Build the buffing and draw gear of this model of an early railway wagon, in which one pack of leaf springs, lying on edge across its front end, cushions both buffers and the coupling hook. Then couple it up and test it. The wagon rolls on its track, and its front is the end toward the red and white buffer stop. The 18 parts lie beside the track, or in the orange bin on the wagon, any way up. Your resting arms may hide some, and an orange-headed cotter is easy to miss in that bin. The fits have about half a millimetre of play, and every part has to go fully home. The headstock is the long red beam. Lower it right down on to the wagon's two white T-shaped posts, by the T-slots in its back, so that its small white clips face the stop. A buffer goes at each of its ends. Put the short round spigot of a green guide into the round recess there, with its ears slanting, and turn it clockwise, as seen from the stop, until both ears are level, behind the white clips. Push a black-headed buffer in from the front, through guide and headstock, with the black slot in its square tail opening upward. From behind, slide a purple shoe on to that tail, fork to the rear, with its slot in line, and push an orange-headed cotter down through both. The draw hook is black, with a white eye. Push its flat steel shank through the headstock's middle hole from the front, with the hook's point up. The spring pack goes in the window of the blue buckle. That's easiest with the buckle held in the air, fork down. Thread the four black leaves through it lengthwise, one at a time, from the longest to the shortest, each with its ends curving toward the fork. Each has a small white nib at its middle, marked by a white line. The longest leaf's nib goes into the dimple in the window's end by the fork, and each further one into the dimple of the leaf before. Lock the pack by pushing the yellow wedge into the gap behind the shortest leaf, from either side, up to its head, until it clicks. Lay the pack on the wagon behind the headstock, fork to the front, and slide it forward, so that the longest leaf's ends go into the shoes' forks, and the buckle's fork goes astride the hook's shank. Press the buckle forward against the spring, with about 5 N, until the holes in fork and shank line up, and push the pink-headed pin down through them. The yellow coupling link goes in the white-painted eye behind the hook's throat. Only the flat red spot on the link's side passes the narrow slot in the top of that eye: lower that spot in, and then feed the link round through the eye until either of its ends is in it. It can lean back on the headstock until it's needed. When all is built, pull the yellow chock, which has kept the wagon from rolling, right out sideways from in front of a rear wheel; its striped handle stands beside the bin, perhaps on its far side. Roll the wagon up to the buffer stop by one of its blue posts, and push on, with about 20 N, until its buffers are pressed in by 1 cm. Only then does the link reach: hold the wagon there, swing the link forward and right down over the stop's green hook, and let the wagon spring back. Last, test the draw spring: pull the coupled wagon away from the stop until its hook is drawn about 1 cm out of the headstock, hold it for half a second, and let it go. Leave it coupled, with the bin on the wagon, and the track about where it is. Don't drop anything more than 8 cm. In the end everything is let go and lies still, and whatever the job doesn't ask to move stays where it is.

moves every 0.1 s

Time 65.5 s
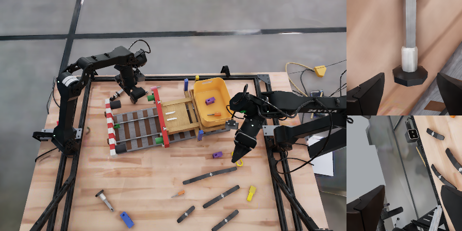C565 R545693294456550426528586542057 L447748388501596472561477424054

L500511497
L500508497
L501507498
L500504499
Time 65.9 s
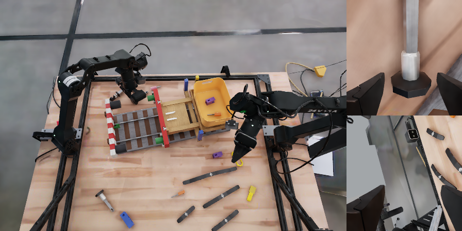C565 R545693294456550426528586542057 L447751387500596472561477424054

L500502500
L500500499
hold
L500500500499499500460
